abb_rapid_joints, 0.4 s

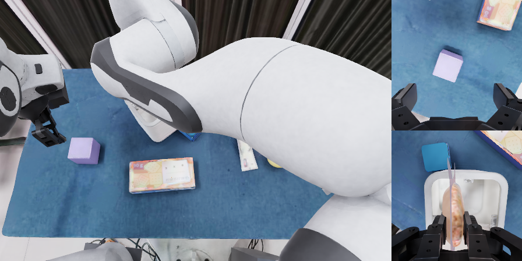R joints 27 16 15 -104 -5 119 131, 479 150 251, -1 -1 -100, -72 69 0, 18. L joints 21 -38 -3 -152 -2 115 38, 328 354 302, 0 0 -100, -90 -44 0, 85. Camera 123 14 864, 36 3 -93, 10 -100 0
T_ROB_R: MoveAbsJ [26.7,15.7,14.7,-104.5,-4.7,119.1,131.5], vmax, fine, tool0;
T_ROB_R: g_MoveTo 17.9;
T_ROB_L: MoveAbsJ [20.7,-37.6,-2.6,-152.4,-1.8,114.8,38.3], vmax, fine, tool0;
T_ROB_L: g_MoveTo 84.9;

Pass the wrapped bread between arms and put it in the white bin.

T_ROB_R: MoveAbsJ [28.0,22.4,14.4,-109.1,-7.3,130.4,135.0], vmax, fine, tool0;
T_ROB_R: g_MoveTo 17.7;
T_ROB_L: MoveAbsJ [20.7,-37.5,-2.6,-152.4,-1.8,114.8,38.3], vmax, fine, tool0;
T_ROB_L: g_MoveTo 85.0;
